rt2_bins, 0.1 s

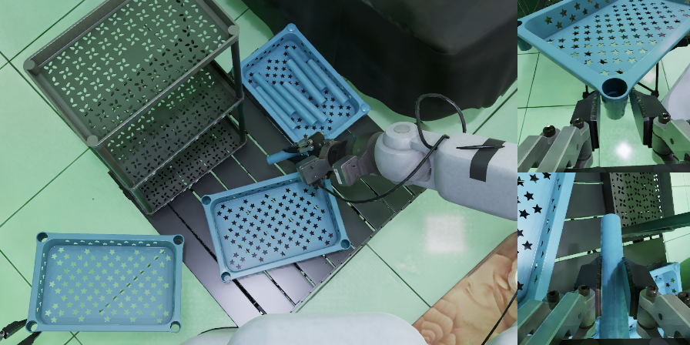R 433 -15 140, 25 59 -77, 75 38 54, 18. L 94 458 191, 53 -55 -64, -71 -70 1, 24. Camera 103 47 1340, 24 0 -97, -1 -100 0

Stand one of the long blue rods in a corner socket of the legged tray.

0 120 132 128 126 122 141 255 128 128 128 128 128 128 255
